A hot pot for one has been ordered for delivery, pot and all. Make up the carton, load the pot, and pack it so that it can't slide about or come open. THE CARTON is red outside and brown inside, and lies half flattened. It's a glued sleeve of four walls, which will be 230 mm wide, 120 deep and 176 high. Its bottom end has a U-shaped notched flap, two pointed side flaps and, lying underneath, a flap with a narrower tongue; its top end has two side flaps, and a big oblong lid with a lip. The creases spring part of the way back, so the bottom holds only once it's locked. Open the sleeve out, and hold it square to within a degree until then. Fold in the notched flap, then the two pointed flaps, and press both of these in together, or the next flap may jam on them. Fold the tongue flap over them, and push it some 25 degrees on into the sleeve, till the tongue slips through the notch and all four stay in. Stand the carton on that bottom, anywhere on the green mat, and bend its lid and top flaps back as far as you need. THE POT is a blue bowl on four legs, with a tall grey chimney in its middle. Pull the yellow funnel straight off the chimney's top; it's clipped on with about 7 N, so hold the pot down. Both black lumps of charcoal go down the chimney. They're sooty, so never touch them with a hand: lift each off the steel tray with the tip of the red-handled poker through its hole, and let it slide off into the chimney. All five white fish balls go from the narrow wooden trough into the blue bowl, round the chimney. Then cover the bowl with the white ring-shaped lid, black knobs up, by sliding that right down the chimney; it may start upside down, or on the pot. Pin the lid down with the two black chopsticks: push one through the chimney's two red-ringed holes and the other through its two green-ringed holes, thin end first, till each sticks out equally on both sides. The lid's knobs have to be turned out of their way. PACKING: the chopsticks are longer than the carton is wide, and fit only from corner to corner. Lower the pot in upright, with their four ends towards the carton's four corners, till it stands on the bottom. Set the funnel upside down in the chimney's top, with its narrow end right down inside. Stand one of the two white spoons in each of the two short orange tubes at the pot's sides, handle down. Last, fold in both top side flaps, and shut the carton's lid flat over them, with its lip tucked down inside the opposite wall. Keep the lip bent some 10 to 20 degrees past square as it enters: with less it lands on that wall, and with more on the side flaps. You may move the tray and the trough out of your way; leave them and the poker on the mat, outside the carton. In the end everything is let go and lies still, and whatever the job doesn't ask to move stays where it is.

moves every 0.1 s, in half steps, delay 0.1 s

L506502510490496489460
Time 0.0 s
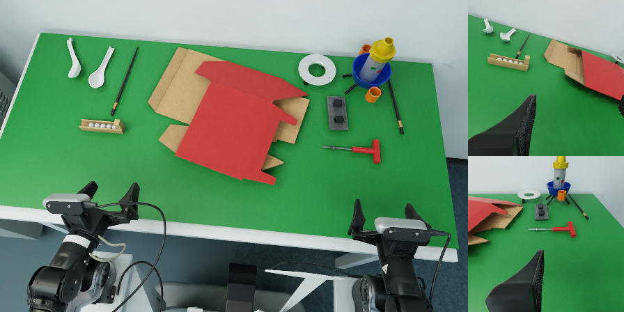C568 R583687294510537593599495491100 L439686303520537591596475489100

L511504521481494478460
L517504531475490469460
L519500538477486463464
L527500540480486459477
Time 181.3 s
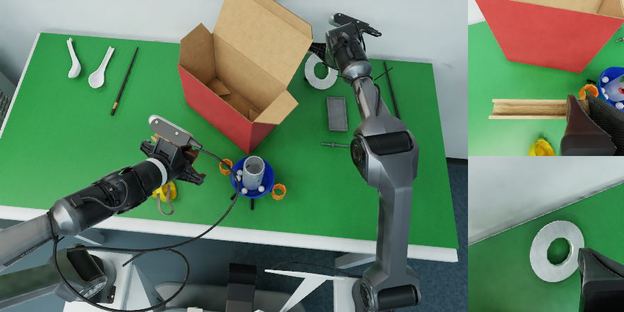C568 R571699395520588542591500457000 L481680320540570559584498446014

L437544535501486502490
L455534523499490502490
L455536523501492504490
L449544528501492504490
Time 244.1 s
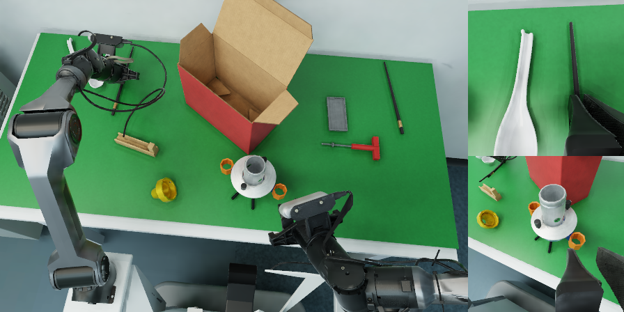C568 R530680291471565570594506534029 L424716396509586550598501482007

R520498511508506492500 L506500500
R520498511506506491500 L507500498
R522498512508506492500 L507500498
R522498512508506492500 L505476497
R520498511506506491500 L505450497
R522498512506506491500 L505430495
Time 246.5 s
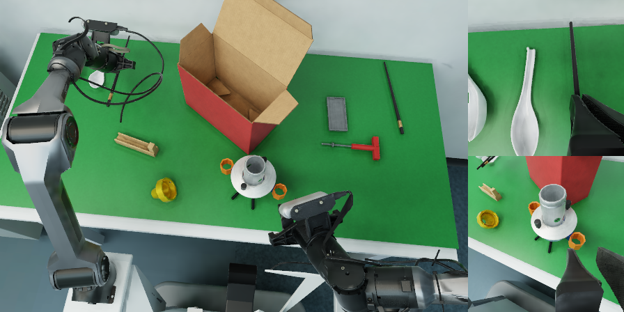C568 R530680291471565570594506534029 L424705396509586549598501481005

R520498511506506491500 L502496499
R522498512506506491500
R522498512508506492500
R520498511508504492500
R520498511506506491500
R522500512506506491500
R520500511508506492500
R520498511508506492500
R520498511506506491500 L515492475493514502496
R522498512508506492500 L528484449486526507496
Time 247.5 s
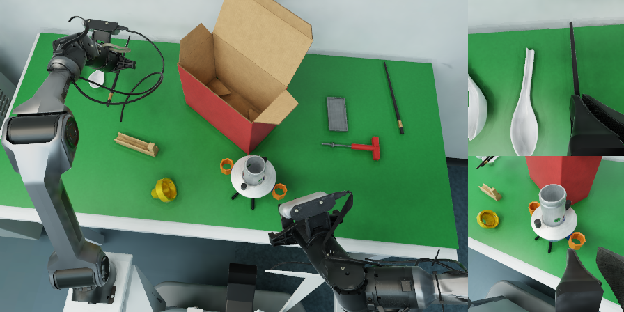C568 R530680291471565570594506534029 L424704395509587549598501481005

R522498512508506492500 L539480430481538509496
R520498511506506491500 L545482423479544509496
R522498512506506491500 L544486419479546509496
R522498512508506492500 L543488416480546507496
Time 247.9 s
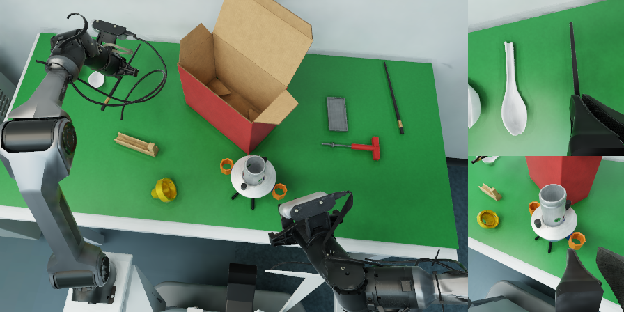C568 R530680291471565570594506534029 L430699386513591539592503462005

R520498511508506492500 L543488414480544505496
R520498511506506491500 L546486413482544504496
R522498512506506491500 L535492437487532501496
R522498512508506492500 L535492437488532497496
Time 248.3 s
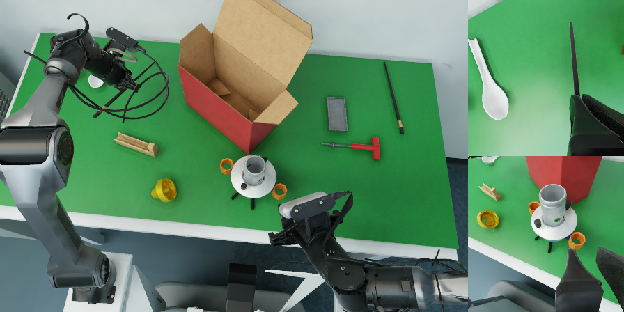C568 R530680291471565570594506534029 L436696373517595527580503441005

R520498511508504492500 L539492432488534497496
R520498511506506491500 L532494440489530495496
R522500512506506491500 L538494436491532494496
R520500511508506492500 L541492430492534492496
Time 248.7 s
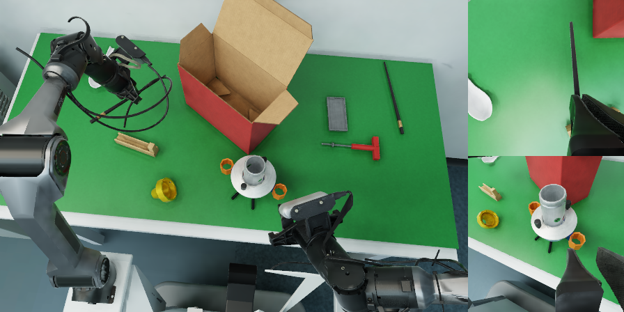C568 R530680291471565570594506534029 L441693365521596519569499428005

R520498511508506492500 L539494440491530494496
R520498511506506491500 L544494435494532492496
R522498512506506491500 L548494428495534488496
R522498512508506492500 L542496435495530488496
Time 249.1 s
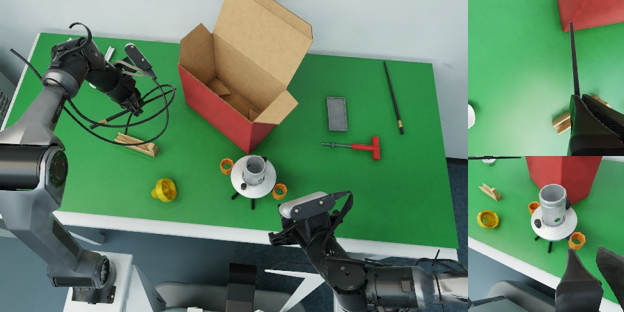C568 R530680291471565570594506534029 L445691357525596514558497419005

R520498511508504492500 L546496436497532487496
R520498511506506491500 L551496431500534485496
R522500512506506491500 L546498436500530485496
R520498511508506492500 L550498435500530484496
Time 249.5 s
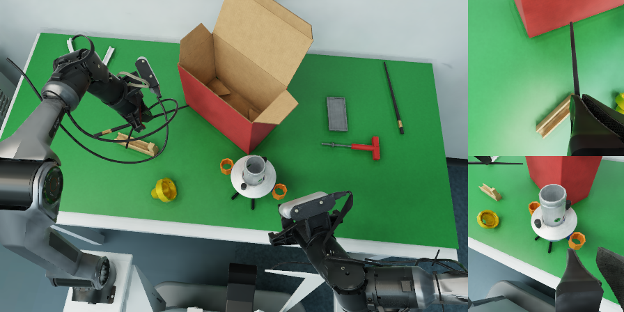C568 R530680291471565570594506534029 L453690346533594508541494409005

R520498511508504492500 L553498431503530482496
R520498511506506491500 L550500437503528482496
R522500512507506489500 L550502435505528481496
R520500511508506492500 L553504433508528479496
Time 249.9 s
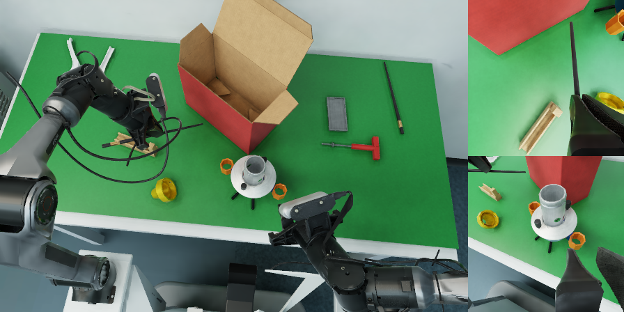C568 R530680291471565570594506534029 L460689335541591504525493403005

R520498511508504492500 L549504441507526481496
R522498512506506491500 L551506441509526482496
R522498512506506491500 L549508441509524482496
R520498511508506492500 L546508442508522484496
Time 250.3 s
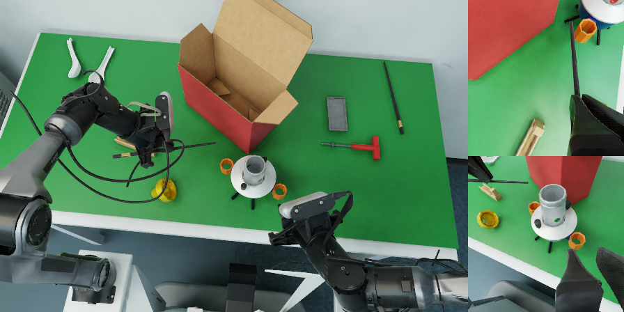C568 R530680291471565570594506534029 L467689325549587501509496401005

R520498511508504492500 L536506458506516487496
R520498511506506491500 L532508471504510491496
R522500512506506491500 L531510477502508492496
R520500511508506492500 L528512479502506492496
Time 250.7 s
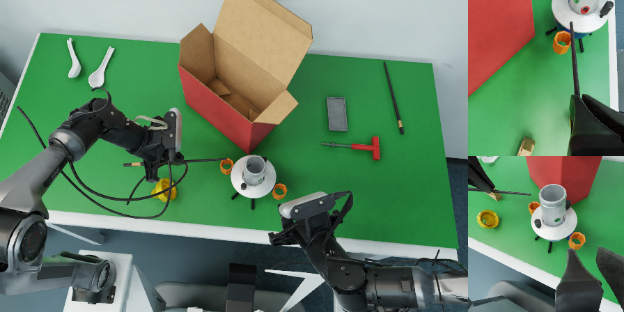C568 R530680291471565570594506534029 L473690318554584499499499400005

R520498511508504492500 L525512482502504492496
R520498511506506491500 L523510485502504494496
R522498512507506489500 L520508487500502494496
R520500511508506492500 L518508486499502496496
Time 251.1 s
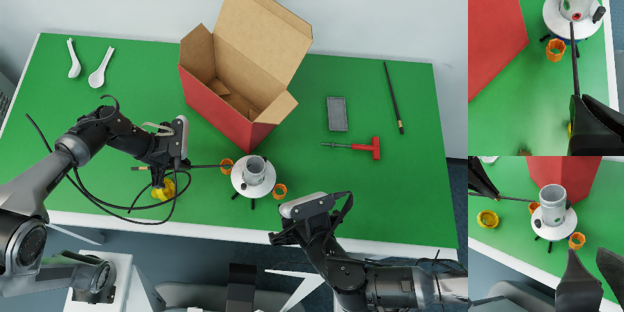C568 R530680291471565570594506534029 L477691316556583499496501400005

R520498511508504492500 L516508488
R522498512506506491500 L515506491
R522498512506506491500 L514504495
R520498511508506492500 L511504497
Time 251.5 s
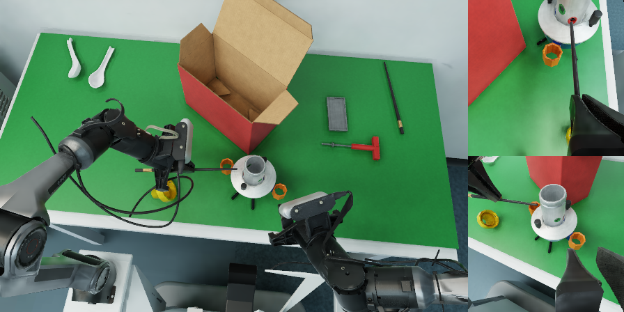C568 R530680291471565570594506534029 L479692315556583498494502400005

R520498511508506492500 L507504496
R520500511506506491500 L505504497
R522498512508506492500 L504504499
R522498512508506492500 L505504497
R522498512506506491500 L505504497
R522498512506506491500 L505504497
R522498512508506492500 L502504499
R520500511508506492500 L503504497
R520500511506506491500 L503504497
R522498512506506491500 L502504499
R522498512508506492500 L502504499
R520498511508506492500 L503504497
R520500511506506491500 L502504499
R522498512506506491500 L502504499
R522498512508506492500 L503504497
R520498511508504492500 L503504497
R520498511506506491500 L502504499
R522500512507506489500 L503504497
R520500511508506492500 L503504497
R520498511508506492500 L502504499
R522498512506506491500 L502504499
R522498512508506492500 L503504497
R522498512508506492500 L503504497
R522498512506506491500 L503504497
R521498514507506489500 L505506497496498501496
R522498512509506490500 L507508496497498505496
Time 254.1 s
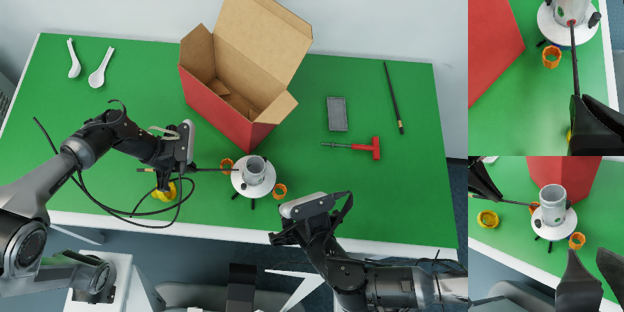C568 R530680291471565570594506534029 L480692314557582498493503400005

R520498511508506492500 L508510494496500509496
R520498511506506491500 L505510497496500514496
R522498512506506491500 L502508501499500510496
R520498511508506492500 L499508502498500506496
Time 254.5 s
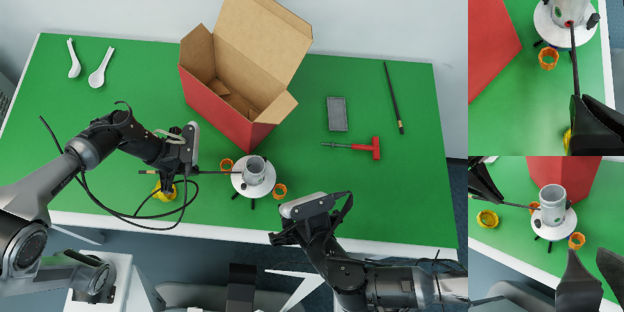C568 R530680291471565570594505534029 L481692313553585497493501400005

R520498511508506492500 L499508504
R520498511506506491500 L499508504
R522498512506506491500 L499508502
R520498511508506492500 L499506502
R520498511508506492500 L499506502
R520498511506506491500 L499506502
R521498514506506491500 L499506502
R521498514508506492500 L499506502
R520498511508506492500 L499506502
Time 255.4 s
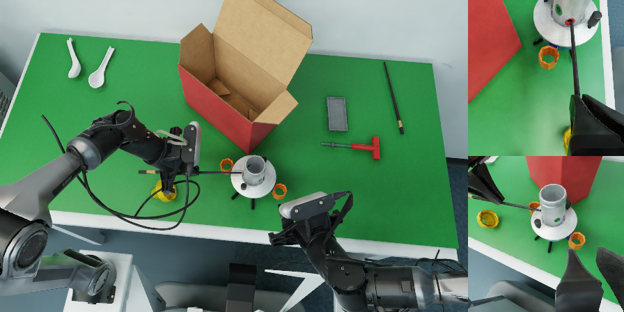C568 R530680291471565570594505534029 L481693313552585497493500400005

R520498511506506491500 L499504502
R520498511506506491500
R520498511508506492500
R520498511508506492500
R520498511506506491500
R522498512506506491500
R522498512508506492500
R520498511508506492500
R520498511506506491500
R522498512506506491500
R522498512508506492500
R520498511508506492500
R520498511506506491500
R522498512506506491500
R521498514508506492500 L502500501501500502496
R520498511508506492500 L502498501
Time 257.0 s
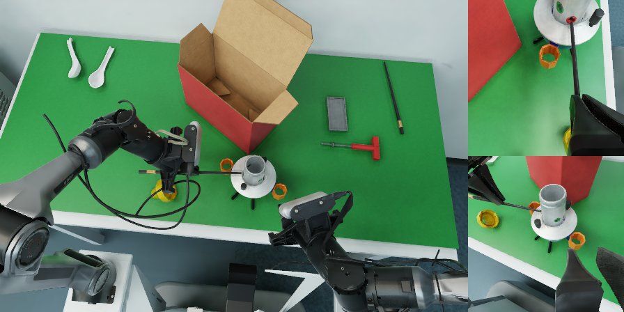C568 R530680291471565570594505534029 L481693313552586497493500400005

R520498511506506491500 L504498501501500502496
R520498511506506491500 L503496503501500502496
R520498511508506492500 L508498502
R520498511508506492500 L512498501
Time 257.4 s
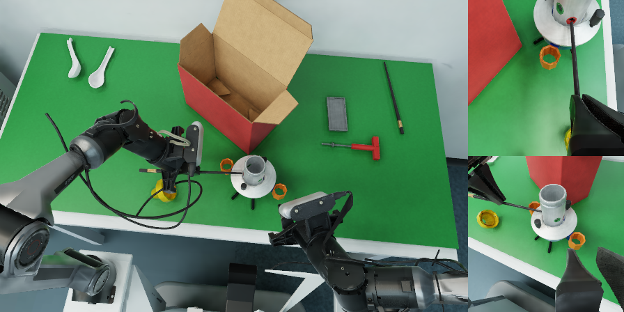C568 R530680291471565570594505534029 L482693314550586497492501400005

R520498511506506491500 L517500498
R521498514506506491500 L519500499
R521498514508506492500 L512500501
R520498511508506492500 L506500502
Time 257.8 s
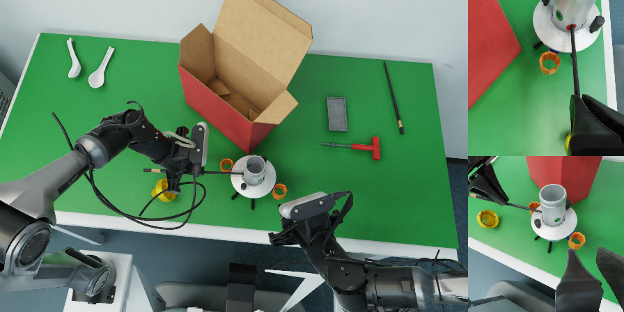C568 R530680291471565570594505534029 L484693313550587497492501400005

R520498511506506491500
R520498511506506491500
R520498511508506492500
R520498511508506492500
R520498511506506491500
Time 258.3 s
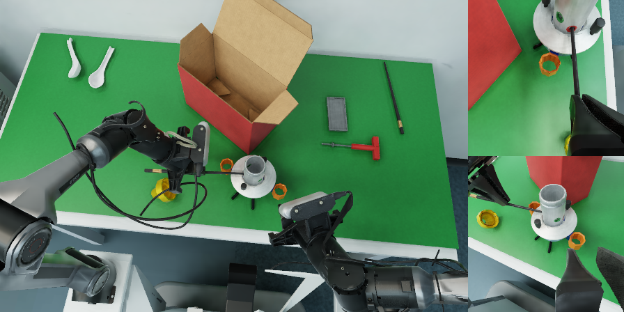C568 R530680291471565570594505534029 L485693313550587497492501400005

R522498512506506491500
R522498512508506492500
R520498511508506492500
R520498511506506491500
R522498512506506491500
R522498512508506492500
R520498511508506492500
R520498511506506491500
R522498512506506491500
R522498512508506492500
R520498511508506492500
R520498511506506491500
R522498512506506491500
R521498514508506492500
R520498511508506492500
R520498511506506491500
R520498511506506491500
R520498511508506492500
R520498511508506492500 L513500499
R520498511506506491500 L527498499
R521498514506506491500 L535498499
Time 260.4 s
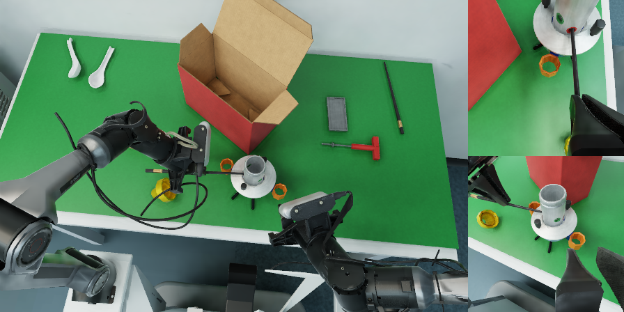C568 R530680291471565570594505534029 L486693313550587497492501400005

R522498512508506492500 L539500500
R520498511508506492500 L533500499
R520498511506506491500 L527500499
R522498512506506491500 L521500499
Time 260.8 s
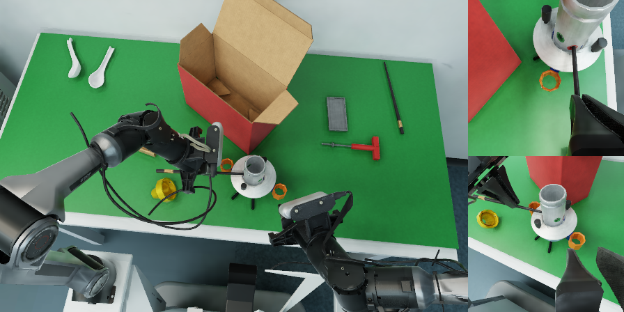C568 R530680291471565570594505534029 L492693313550587497492501400005

R520498511508506492500 L520500501
R520498511508506492500 L529498501
R520498511506506491500 L537498501
R521498514506506491500 L541498501
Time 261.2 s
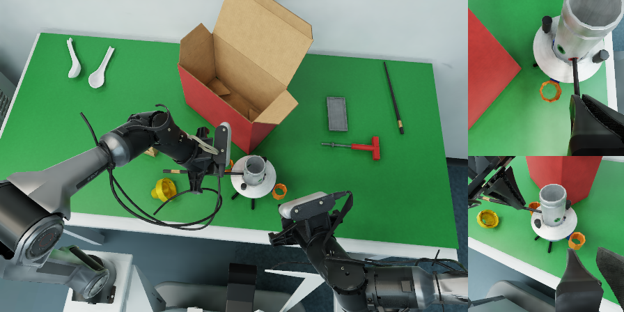C568 R530680291471565570594505534029 L496693313550587496492500400005

R521498514508506492500 L544498499
R520498511508506492500 L533498500
R520498511506506491500 L523498500
R520498511506506491500 L510498501
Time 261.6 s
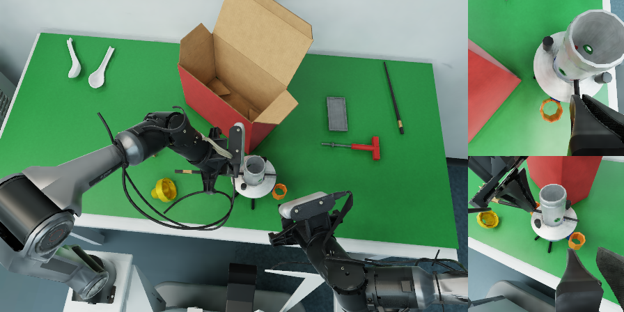C568 R530680291471565570594505534029 L502693313550587496492500400005

R520498511508506492500 L504498501
R520498511508506492500 L502498501502500501516
R520498511506506491500 L501498502502500501516
R521498514506506491500 L501498502501500498511
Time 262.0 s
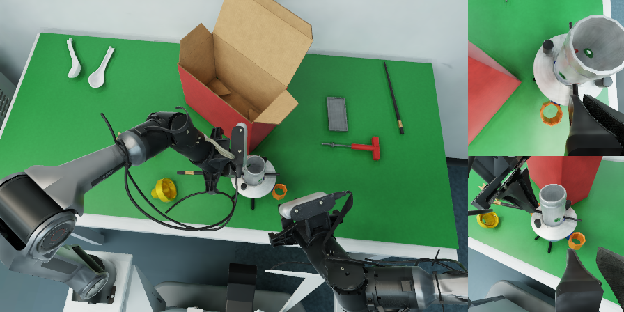C568 R530680291471565570594505534029 L503693313549587496492500400008

R522498512508506492500
R520498511508506492500
R520498511506506491500
R522498512506506491500 L470506502
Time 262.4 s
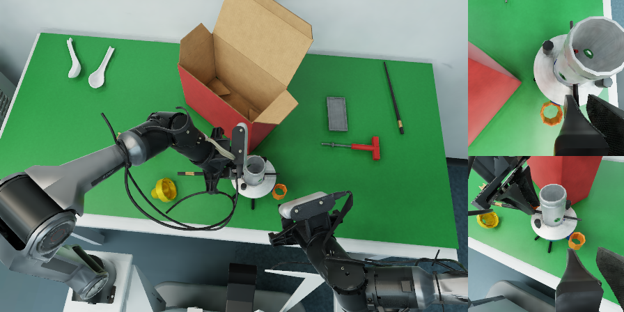C568 R530680291471565570594505534029 L503693313549587497492501400019

R522498512508506492500 L441514503500500494500
R520498511508506492500 L448512501
R520498511506506491500 L443510497500500492500
R521498514506506491500 L435508497500500492500
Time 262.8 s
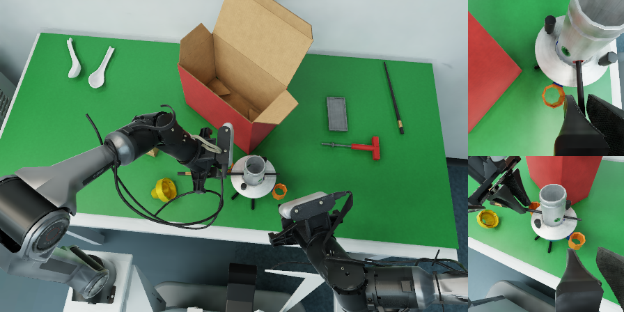C568 R530680291471565570594505534029 L496695314551586496492500400019

R521498514508506492500 L448506494500500494500
R520498511508506492500 L469502494
R520498511506506491500 L486498490
R520498511506506491500 L490498489
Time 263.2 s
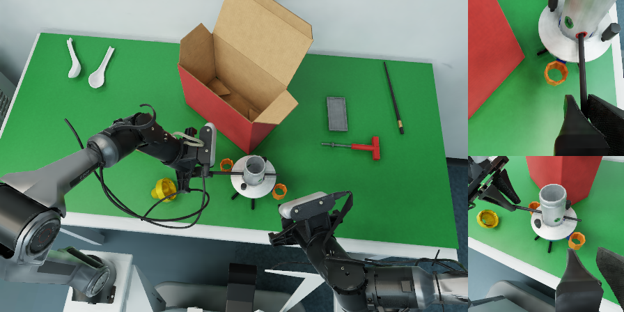C568 R530680291471565570594505534029 L489696315553585498493502400019

R520498511508506492500 L495496488
R520498511508506492500 L497496489499502498481
R520498511506506491500 L497496487499502498481
R522498512506506491500 L497496489499502498493
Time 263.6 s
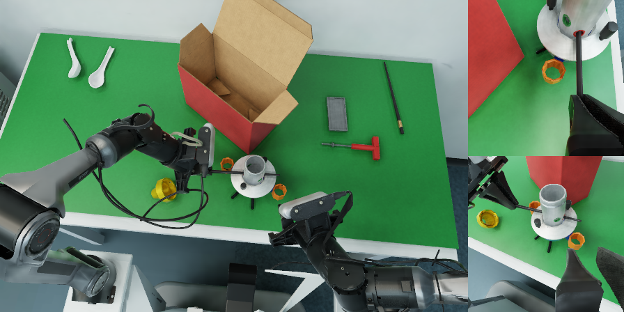C568 R530680291471565570594505534029 L488697315554584498493502400007

R522498512508506492500 L499496489498502499494
R520498511508506492500 L499496489498502499494
R520498511506506491500 L498496491
R521498514506506491500 L508494492
R522498512508506492500 L519490491497502503494
R520498511508506492500 L531488492498502506494
R520498511506506491500 L539488492498502506494
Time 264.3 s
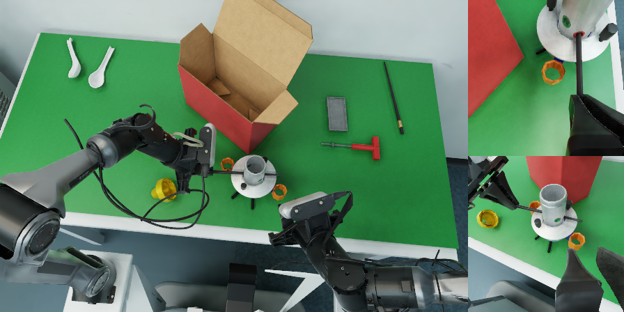C568 R530680291471565570594505534029 L489696315553585498493502400007

R522498512506506491500 L546490491
R520498511508506492500 L552492493
R520498511508506492500 L555492494
R520498511506506491500 L557494495501500502494
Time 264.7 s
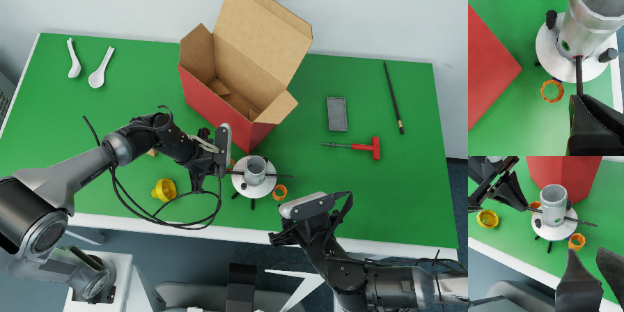C568 R530680291471565570594505534029 L497695314551586497492501400007

R521498514506506491500 L542494497
R521498514508506492500 L528494497
R520498511508506492500 L513496497
R520498511506506491500 L506496500
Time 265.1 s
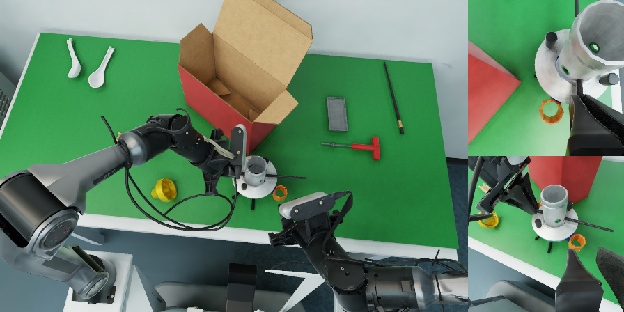C568 R530680291471565570594505534029 L503695313550586497492501400007

R520498511506506491500 L502496499500500500514
R520498511508506492500 L502496499500500500514
R520498511508506494500 L502496499500500500511
R520498511506506491500
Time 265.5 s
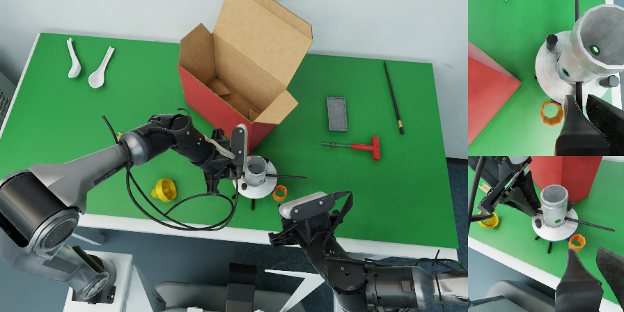C568 R530680291471565570594505534029 L504695313550586497492501400019

R522498512506506491500
R520498511508506492500
R520498511508506492500
R520498511506506491500 L488476499
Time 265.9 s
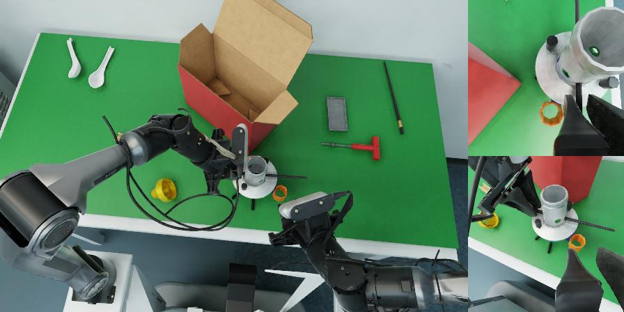C568 R530680291471565570594505534029 L504695313550586497493501400020

R521498514506506491500 L477454500
R521498514508506492500 L456422501
R520498511508506492500 L440400501
R520498511506506491500 L452428500
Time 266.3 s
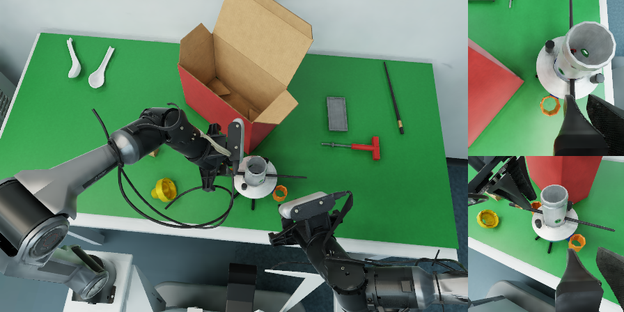C568 R530680291471565570594505534029 L501687313551586497492501400020

R520498511506506491500 L472462497
R520498511508506492500 L486492496
R520498511508506492500 L492498498
R520498511506506491500 L494498500
